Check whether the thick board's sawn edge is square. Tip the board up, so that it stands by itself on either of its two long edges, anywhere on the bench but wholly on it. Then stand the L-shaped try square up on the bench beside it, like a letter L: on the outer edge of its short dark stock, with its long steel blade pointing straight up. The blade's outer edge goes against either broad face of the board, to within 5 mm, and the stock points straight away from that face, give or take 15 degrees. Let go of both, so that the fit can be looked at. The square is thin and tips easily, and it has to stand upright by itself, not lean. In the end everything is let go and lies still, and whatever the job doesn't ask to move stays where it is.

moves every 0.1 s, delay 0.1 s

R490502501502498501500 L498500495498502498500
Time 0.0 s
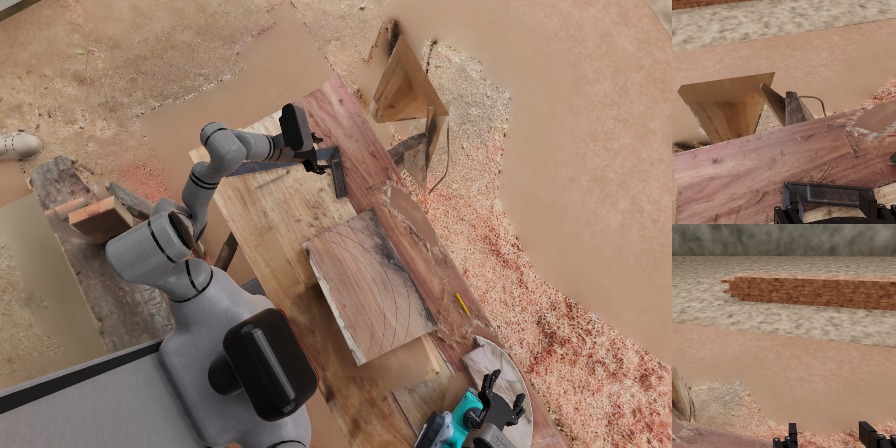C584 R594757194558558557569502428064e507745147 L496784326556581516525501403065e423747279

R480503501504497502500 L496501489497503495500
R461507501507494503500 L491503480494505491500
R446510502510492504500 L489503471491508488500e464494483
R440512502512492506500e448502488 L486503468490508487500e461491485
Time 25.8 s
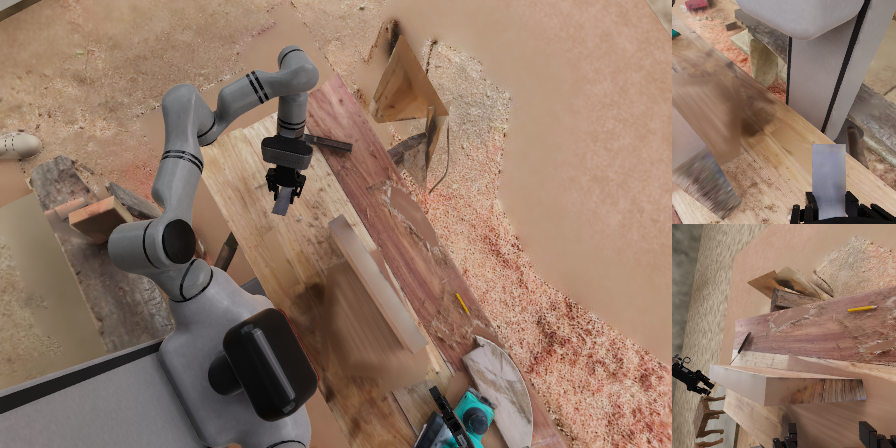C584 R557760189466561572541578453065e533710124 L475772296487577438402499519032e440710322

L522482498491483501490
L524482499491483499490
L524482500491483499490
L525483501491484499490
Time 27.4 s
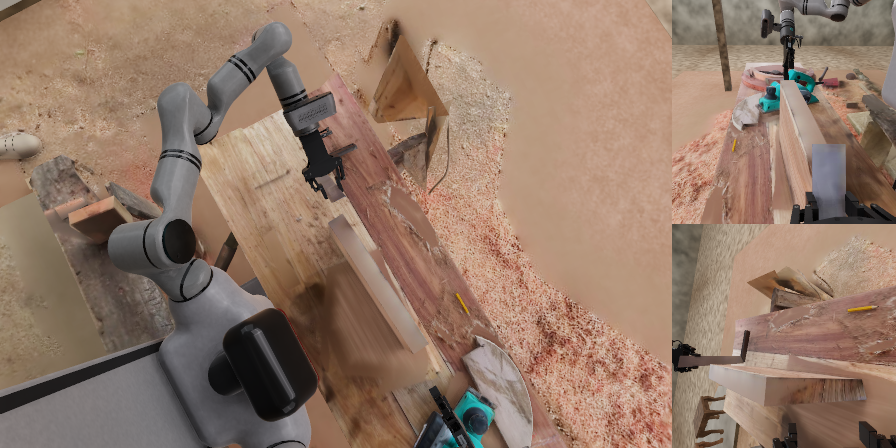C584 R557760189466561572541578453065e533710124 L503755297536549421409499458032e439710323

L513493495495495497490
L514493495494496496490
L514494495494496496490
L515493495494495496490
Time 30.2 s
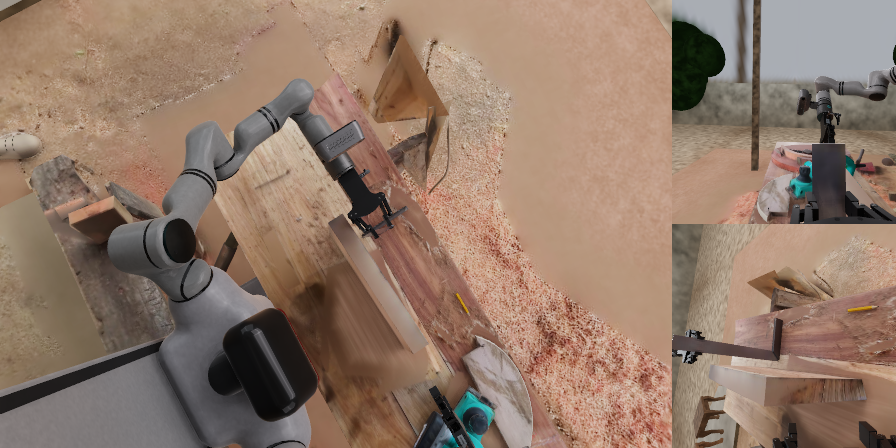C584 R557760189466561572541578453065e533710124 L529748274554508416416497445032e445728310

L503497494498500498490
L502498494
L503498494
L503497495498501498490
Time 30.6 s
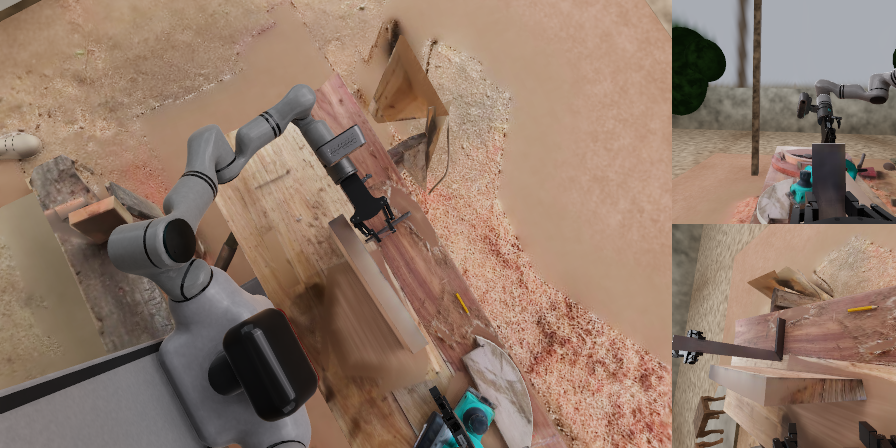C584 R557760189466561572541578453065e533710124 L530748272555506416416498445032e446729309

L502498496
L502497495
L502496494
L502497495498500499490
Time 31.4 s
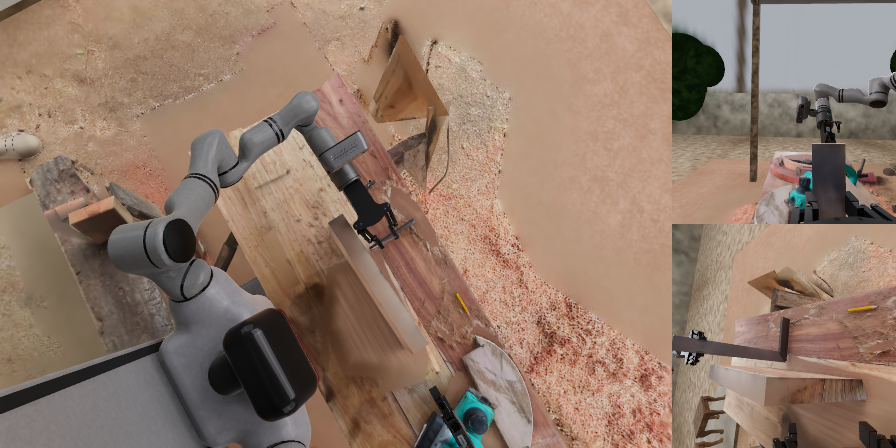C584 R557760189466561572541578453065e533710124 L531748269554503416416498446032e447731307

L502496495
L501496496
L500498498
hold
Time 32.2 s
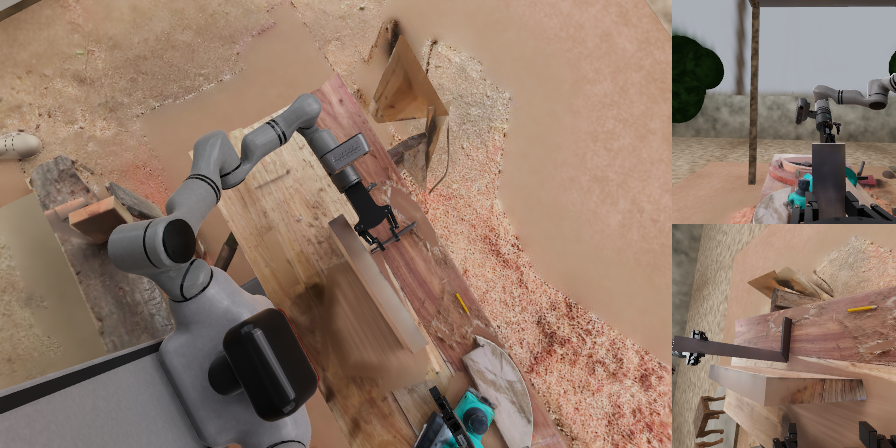C584 R557760189466561572541578453065e533710124 L532748268554501416416498446032e448731307

L500497499
L500498499
L500498499
L500498500
L500498499
L500498499
L500497499
L500497499
L500498499
hold
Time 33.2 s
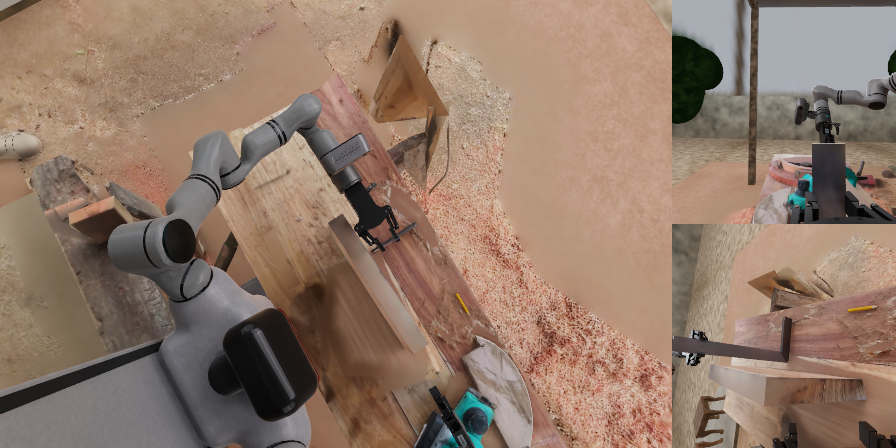C584 R557760189466561572541578453065e533710124 L532748267554501416416498446032e448731307

L500498500
L500498500
L500498499
L500497499
L500497499
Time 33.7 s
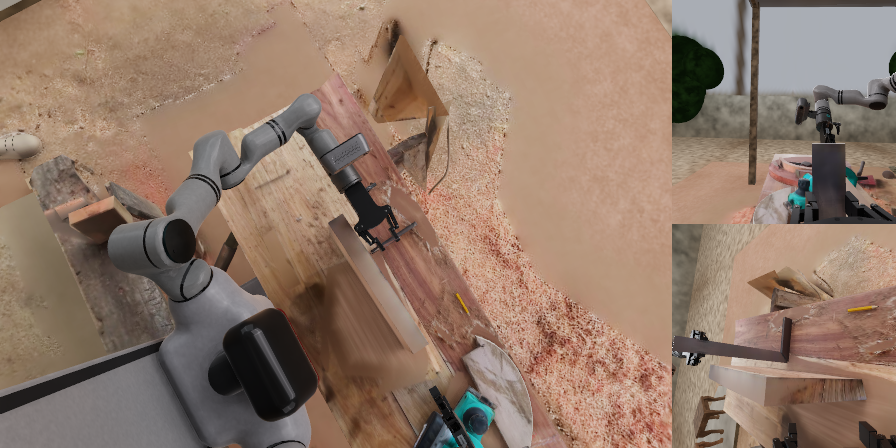C584 R557760189466561572541578453065e533710124 L532748268554501416416498446032e448731307

L500497499
L500498499
L500498500
L501498500
L500498499
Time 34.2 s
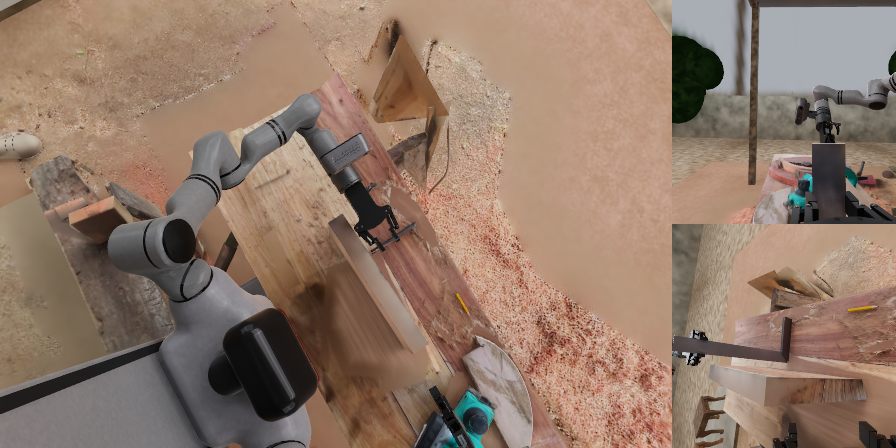C584 R557760189466561572541578453065e533710124 L532748268554501416416498446032e448731307

L500497499
L500497499
L500498499
L500498499
L497498498
L495498497
L491499495
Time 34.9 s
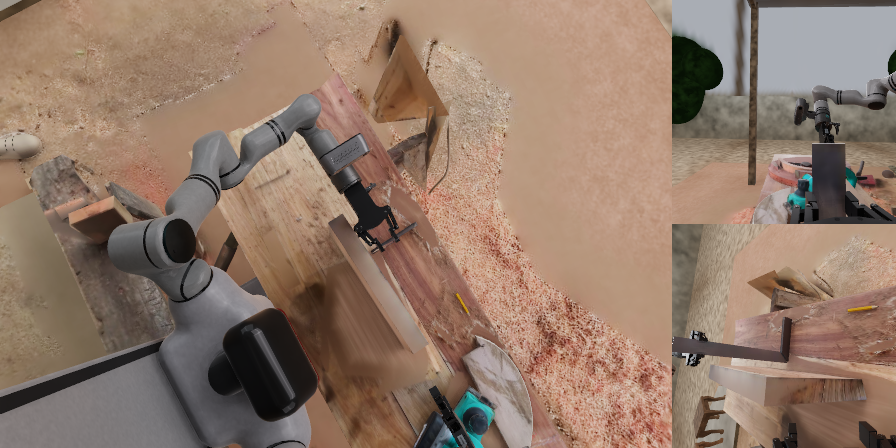C584 R557760189466561572541578453065e533710124 L531747267554501416416498446032e447732306

L488499494498500499490
L489500495
L493500496
L496500497
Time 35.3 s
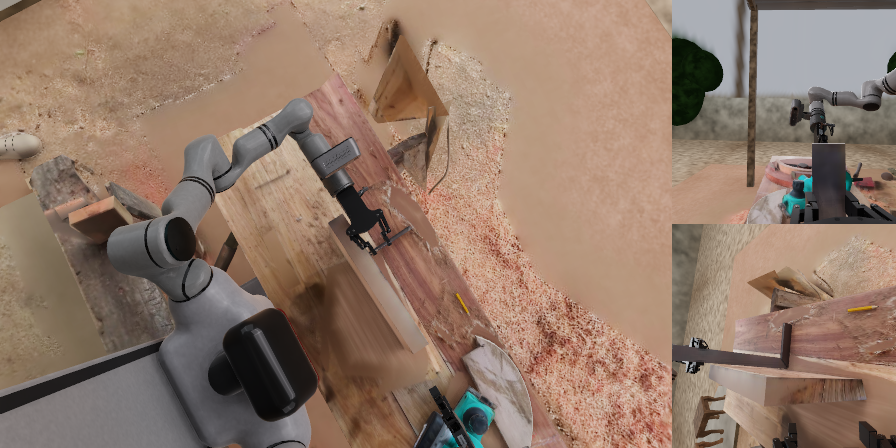C584 R557760189466561572541578453065e533710124 L527748265554500416416498446032e442734305

L498502498
L498503498
L498504498
L499504498
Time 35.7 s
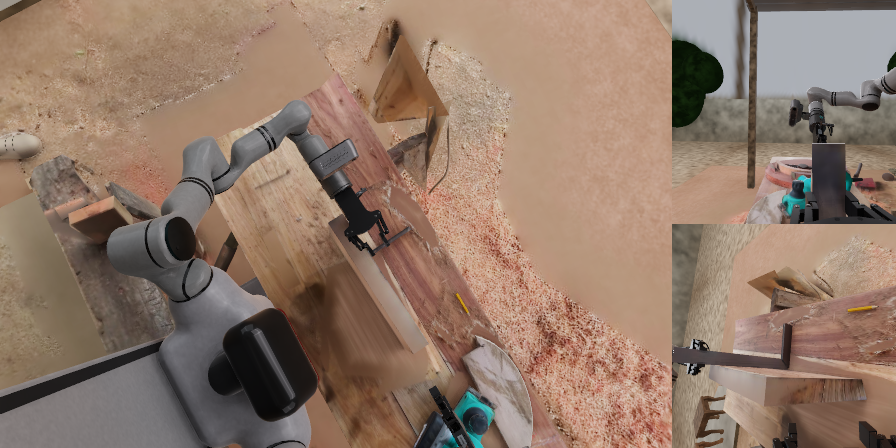C584 R557760189466561572541578453065e533710124 L526749265554499416416499446032e442734305

L500504498
L500503499
L500503499
L499503499
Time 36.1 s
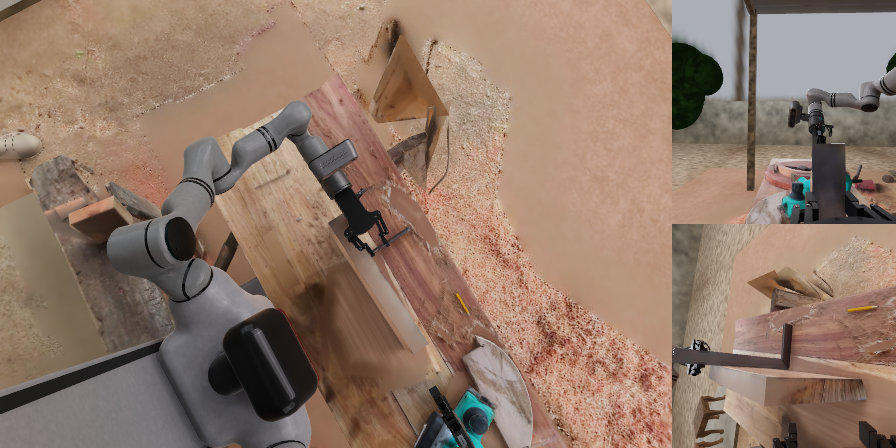C584 R557760189466561572541578453065e533710124 L526749265554498416416499446032e442734304

L499503499
L500503499
L500503499
L499503499
L499503499
L500503499
L500503499
L499503499
L499503499
L500503499
L500503499
L499503499
L499503499
L500503499
L500503499
L499503499
L499503499
L499503499
L500503499
L500503499
L499503499
L499503499500500501527
L500503499501500501527
L500502499501500501523
L500499500500500500506
hold
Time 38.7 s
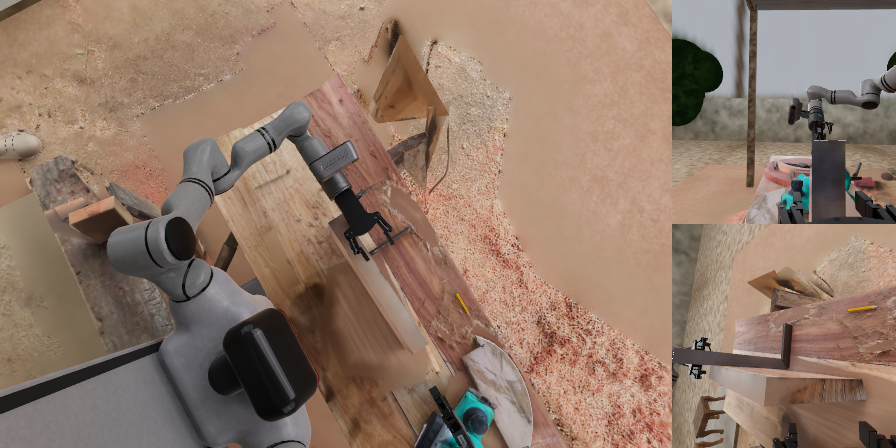C584 R557760189466561572541578453065e533710124 L526750264554500416416498446058e442734304

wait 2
L497499504
L495498508
L493497512
L493496513
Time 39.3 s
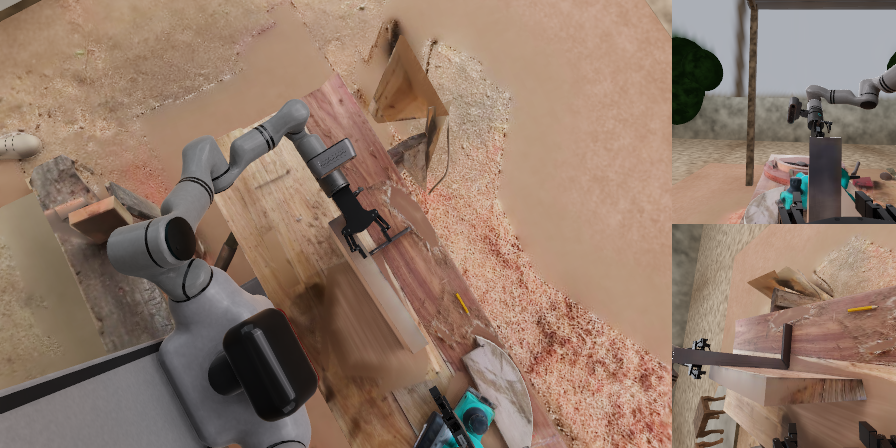C584 R557760189466561572541578453065e533710124 L525750266554500416416497447058e441734305

L493496513
L493495512
L486482517
L478469522
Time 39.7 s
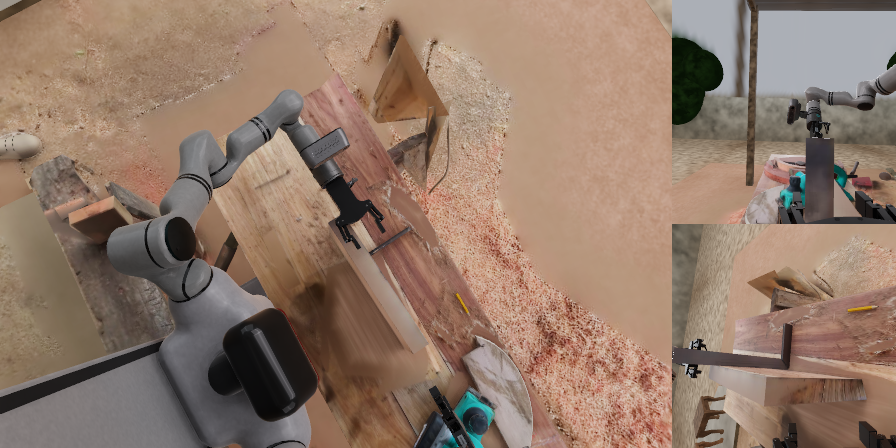C584 R557760189466561572541578453065e533710124 L521748271553500415415497447058e440732308

L481473519
L488484512
L495492505
L499496503
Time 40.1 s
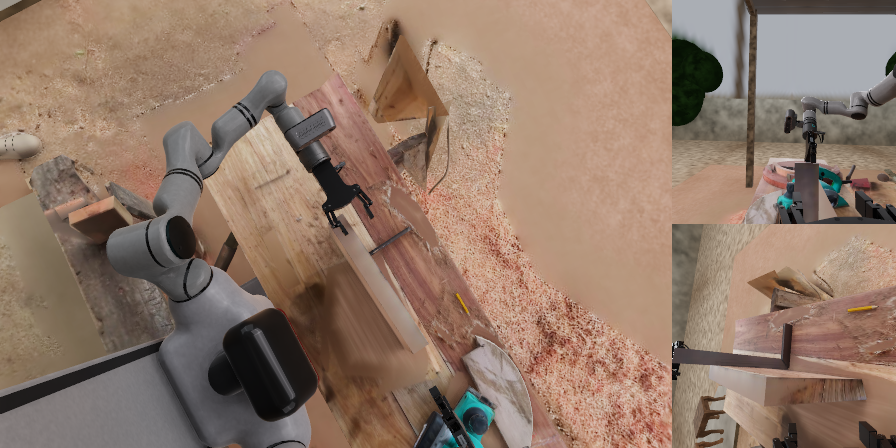C584 R557760189466561572541578453065e533710124 L515739277553500416416498447058e434729311

hold
hold
hold
hold
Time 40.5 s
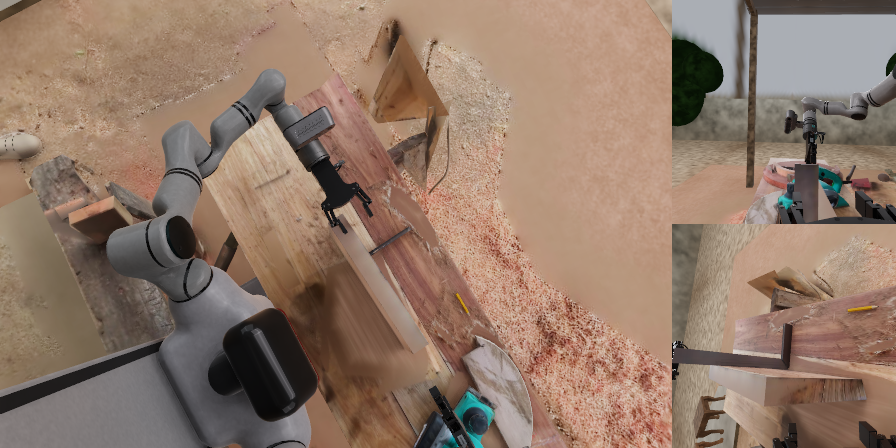C584 R557760189466561572541578453065e533710124 L515739278554500416416498446058e434729311

hold
hold
hold
hold
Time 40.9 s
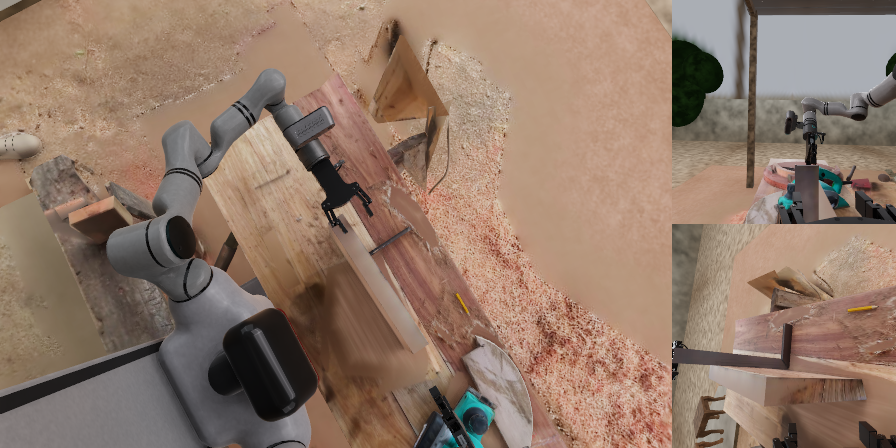C584 R557760189466561572541578453065e533710124 L515739278554500416416498446058e434729311

hold
hold
hold
hold
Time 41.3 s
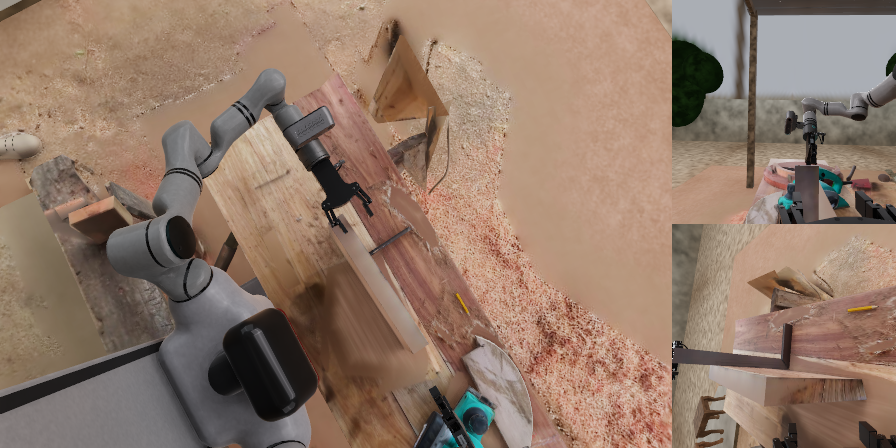C584 R557760189466561572541578453065e533710124 L515739278554500416416498446058e434729311

done
